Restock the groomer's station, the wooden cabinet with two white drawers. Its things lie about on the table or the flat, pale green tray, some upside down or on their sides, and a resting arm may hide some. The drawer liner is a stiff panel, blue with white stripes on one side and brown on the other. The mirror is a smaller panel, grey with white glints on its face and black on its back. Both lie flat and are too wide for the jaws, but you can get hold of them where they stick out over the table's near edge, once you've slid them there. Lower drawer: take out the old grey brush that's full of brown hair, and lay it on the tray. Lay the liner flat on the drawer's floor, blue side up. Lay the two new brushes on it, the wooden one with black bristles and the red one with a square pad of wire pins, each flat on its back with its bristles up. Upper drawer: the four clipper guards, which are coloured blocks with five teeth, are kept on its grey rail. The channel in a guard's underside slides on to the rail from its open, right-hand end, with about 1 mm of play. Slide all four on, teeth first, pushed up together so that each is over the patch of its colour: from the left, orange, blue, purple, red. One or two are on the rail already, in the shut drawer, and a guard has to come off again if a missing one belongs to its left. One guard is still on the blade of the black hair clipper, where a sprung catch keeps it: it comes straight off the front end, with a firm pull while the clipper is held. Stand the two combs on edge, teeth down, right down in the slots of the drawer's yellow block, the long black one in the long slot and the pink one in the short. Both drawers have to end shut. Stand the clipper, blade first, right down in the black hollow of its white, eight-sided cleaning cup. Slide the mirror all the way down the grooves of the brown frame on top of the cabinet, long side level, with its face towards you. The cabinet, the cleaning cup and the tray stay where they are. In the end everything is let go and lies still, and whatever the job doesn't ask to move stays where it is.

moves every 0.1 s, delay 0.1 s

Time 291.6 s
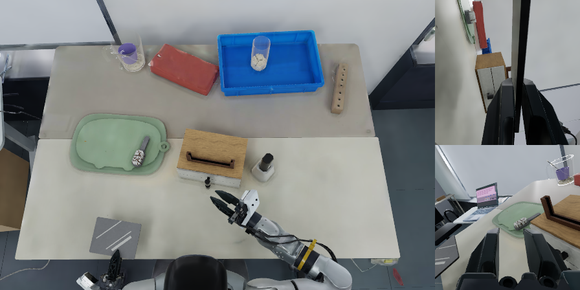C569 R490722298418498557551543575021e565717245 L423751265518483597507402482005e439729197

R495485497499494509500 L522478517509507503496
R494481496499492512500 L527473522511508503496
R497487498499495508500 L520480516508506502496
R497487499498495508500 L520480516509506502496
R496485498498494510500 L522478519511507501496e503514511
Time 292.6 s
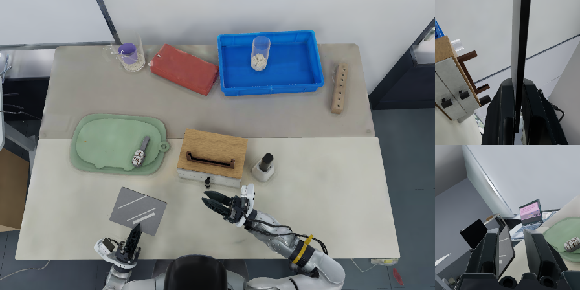C569 R485708294412473539517558579021e563722248 L441733282539457581508413451005e441738205

R501496501 L530477516516509497496
R501498501 L525481512513507497496
R501498502e498505498 L525482510513507497496
R501498502e498506498 L526482509513507496496
R502499502 L527480510515508496496
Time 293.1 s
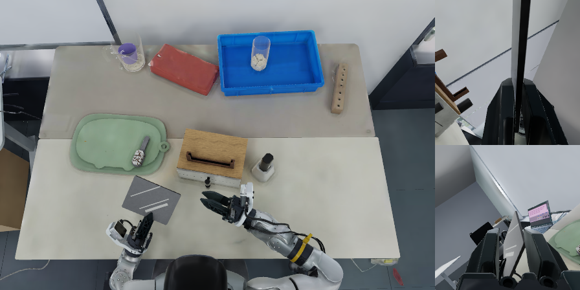C569 R485707294412470537513560579021e562723249 L450727288544444570501422437005e442744213

R502500502 L518488505509505497496
L516490503507504497496
L515490503507504497496
L517488504508505497496
L515490503507504497496
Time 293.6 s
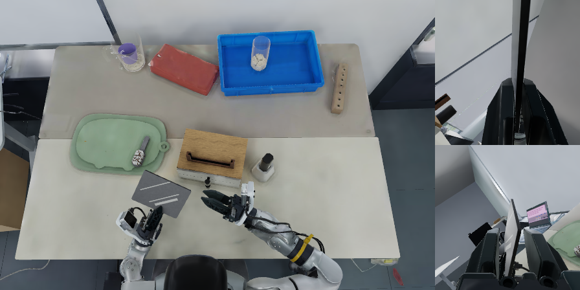C569 R485706294412470537514560579021e562724249 L457721292546433558494432427005e445748220

L513491502507504498496
Re497507498 L512491501506504498496
Re497508498 L512491501506504498496
L512490501506503498496
L511490501506503498496
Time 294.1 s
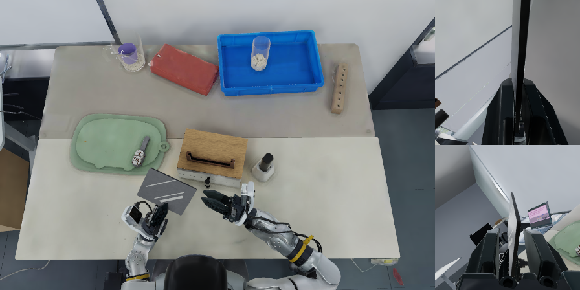C569 R485706294412470537513560579021e561726248 L461720293546428553490437423005e446749224

L509492500504503498496
L507494499503503498496
L506495498503502499496
L505494498503502499496
L505494498503502499496
